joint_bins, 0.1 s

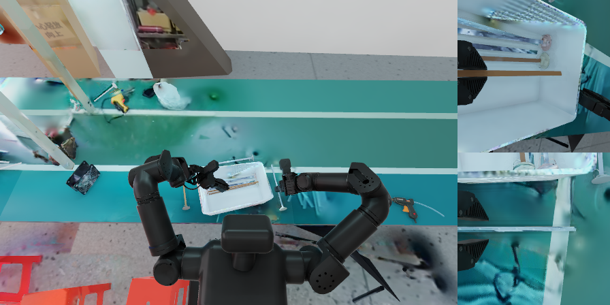R joints -130 -47 157 -122 -145 10 -34, 415 -237 79, 25 3 -97, 13 -99 1, 27. L joints 53 161 5 -108 102 -24 -25, 412 62 102, 3 -65 -76, -97 -21 14, 9. Camera -83 43 1318, 51 1 -86, 1 -100 0

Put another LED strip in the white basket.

132 129 128 129 130 125 129 67 132 128 128 130 127 127 129 0
